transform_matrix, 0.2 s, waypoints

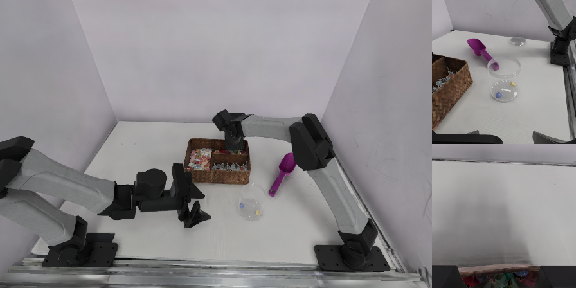R 442 -81 36, 67 -13 -73, -9 -99 10, 28. L 112 38 99, 28 -90 -33, -96 -29 -1, 73. Camera -250 2 678, 75 0 -66, 1 -100 1
right matrix: 0.737 -0.087 0.670 0.442 0.000 -0.992 -0.129 -0.081 0.676 0.095 -0.731 0.036; gripper: 0.028
left matrix: 0.090 -0.956 0.279 0.112 -0.317 -0.293 -0.902 0.038 0.944 -0.007 -0.329 0.099; gripper: 0.073

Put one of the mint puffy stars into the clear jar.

right matrix: 0.738 -0.095 0.669 0.444 -0.010 -0.991 -0.130 -0.080 0.675 0.089 -0.732 0.033; gripper: 0.030
left matrix: 0.090 -0.956 0.279 0.112 -0.317 -0.293 -0.902 0.038 0.944 -0.008 -0.329 0.099
